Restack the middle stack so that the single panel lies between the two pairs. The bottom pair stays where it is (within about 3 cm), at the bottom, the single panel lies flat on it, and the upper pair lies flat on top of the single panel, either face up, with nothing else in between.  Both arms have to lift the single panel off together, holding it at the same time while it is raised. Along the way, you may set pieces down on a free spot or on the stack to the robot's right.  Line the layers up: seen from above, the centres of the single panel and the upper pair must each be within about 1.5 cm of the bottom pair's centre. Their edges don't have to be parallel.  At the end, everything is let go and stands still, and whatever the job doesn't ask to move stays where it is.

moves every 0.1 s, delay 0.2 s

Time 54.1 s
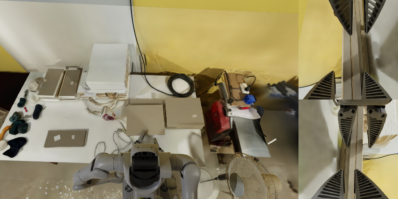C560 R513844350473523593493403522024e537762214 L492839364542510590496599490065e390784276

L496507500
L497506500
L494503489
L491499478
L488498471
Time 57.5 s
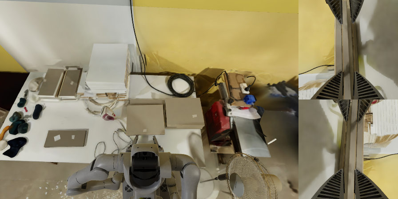C560 R512845355473524593493403523024e536765216 L476844356532521593493598480024e385778270

R498498513 L500499513
R499498514 L501498514
R500498514 L501498514
R501498514 L502498514
R502498514 L502498514
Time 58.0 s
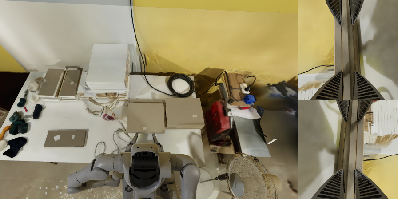C560 R511845360473524593493403523024e535768219 L475844361532521593493598480025e384778273

R502499514 L502498514
R502499515e505510506 L502498514
R502498515e505510506 L502498514
R501498514 L502498514
R501499514 L502498514
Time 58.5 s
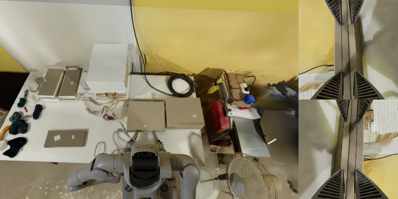C560 R512845367473524593493403523024e536772221 L476844367532521592493598480025e384779275

R501499514 L502498514
R501498514 L502498514
R502499513 L502499514
R502499514 L502499514
R502499514 L502498514e503503501
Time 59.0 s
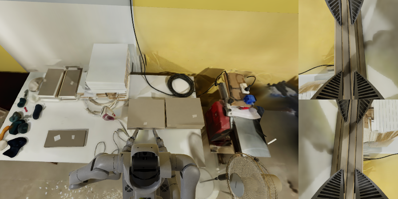C560 R512845372473524593493403523024e536775224 L476844373532521592493598480025e385779278

R501499514 L502498514e503503501
R500500500 L500500500
R500500500 L500500500
L501502494
L501500497
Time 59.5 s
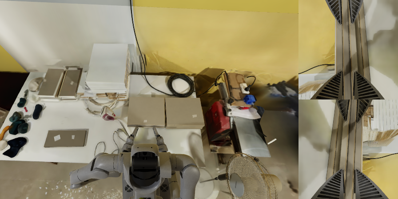C560 R512844377473523593493403522024e536778227 L476844377531520593494598481025e385780279

L501500498
hold
hold
R501501503 L502499503
R501501507 L503499507
R501500508 L503498510
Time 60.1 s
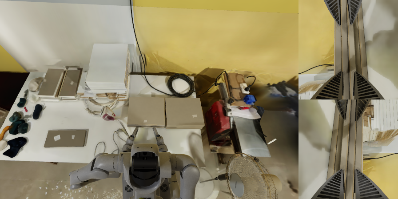C560 R512845377473523593493403522024e536778227 L476844376532521593494598480025e385780278

R501500509 L504498511
R502500509 L504498511
R502500509 L504498511
R502500506 L503498507
R501499503 L502498504
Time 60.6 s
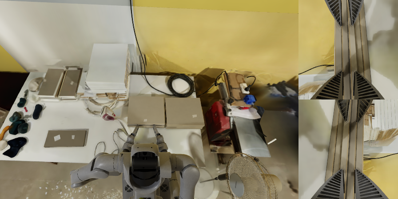C560 R512845380473524593493403522024e536780229 L477844380532521593493598480025e385780280

L502498502
L502498502
R501498496 L501497497
R501497492 L501497493
R501496485 L501496486
R500495480 L500495480
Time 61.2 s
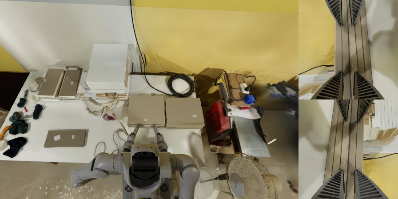C560 R513845381473524593493403522024e536780229 L477844381532521593494598480025e386780280

R500488474500499499540 L501487474499500500540
R499480470500499499540 L501479471499500500540
R499474469500500499529 L500475470499500500529
R500472469499500500511 L500474469499500501511
R501484480499500500505 L500485481500500501505
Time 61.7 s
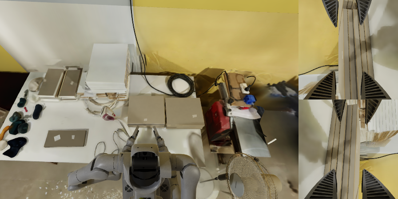C560 R513838370473523593493403522063e537772221 L477836371532520593494598481064e383778276

R499496491 L499497492
R499499498 L499501498
hold
hold
hold
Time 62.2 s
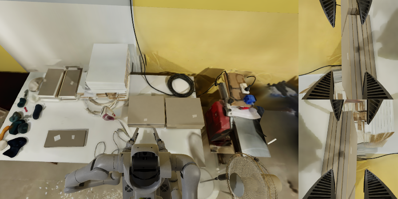C560 R513833364473524593493403523070e537764215 L477831365532520593493598481071e382775273

hold
hold
hold
hold
hold
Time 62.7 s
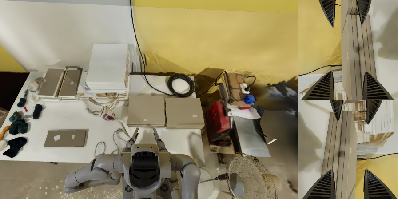C560 R513832364473524593493403523070e538764215 L477831364532520593493598481071e382775273

hold
hold
hold
hold
hold
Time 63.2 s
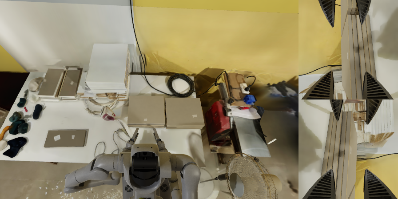C560 R513832364473524593493403523070e538764215 L477831364532520593493598481071e382775273

done
